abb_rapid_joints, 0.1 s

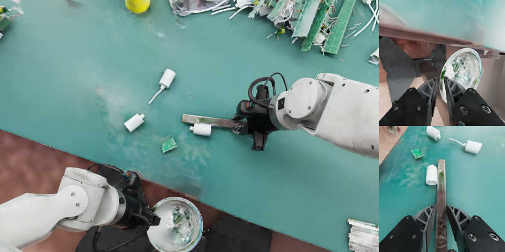R joints -163 65 115 -91 70 -8 26, 384 -73 19, -7 50 -86, 99 14 0, 20. L joints 117 -37 -60 -134 -105 40 51, 117 70 -14, -2 -48 -88, -3 -88 48, 9. Camera 155 -13 866, 22 6 -97, 25 -97 0
T_ROB_R: MoveAbsJ [-163.0,65.0,114.9,-91.0,69.6,-8.0,26.0], vmax, fine, tool0;
T_ROB_R: g_MoveTo 19.9;
T_ROB_L: MoveAbsJ [116.6,-37.3,-60.3,-134.3,-104.8,40.4,50.5], vmax, fine, tool0;
T_ROB_L: g_MoveTo 9.2;

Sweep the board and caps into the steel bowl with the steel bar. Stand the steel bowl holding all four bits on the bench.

T_ROB_R: MoveAbsJ [-163.2,66.5,114.5,-89.4,66.5,-10.7,28.9], vmax, fine, tool0;
T_ROB_R: g_MoveTo 0.0;
T_ROB_L: MoveAbsJ [115.5,-38.3,-59.3,-134.3,-104.9,40.2,51.3], vmax, fine, tool0;
T_ROB_L: g_MoveTo 0.0;
